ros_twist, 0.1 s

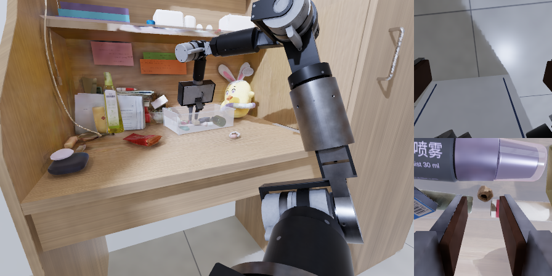R 565 -761 35, 32 -25 -91, 53 84 -5, 21. L 328 266 -100, 0 6 -100, -71 70 4, 74. Base. Head -62 17. Camera 92 -40 215, 46 -83 -31, -87 -49 -1

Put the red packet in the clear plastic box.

right_twist: {linear: {x: -0.003, y: -0.005, z: 0.056}, angular: {x: 0.00, y: 0.00, z: 0.00}}
right_gripper: {position: 0.020}
left_twist: {linear: {x: 0.000, y: 0.000, z: 0.000}, angular: {x: 0.00, y: 0.00, z: 0.00}}
left_gripper: {position: 0.074}
cmd_vel: {linear: {x: 0.000, y: 0.000}, angular: {z: 0.00}}
head: {pan: 0.00, tilt: 0.00}
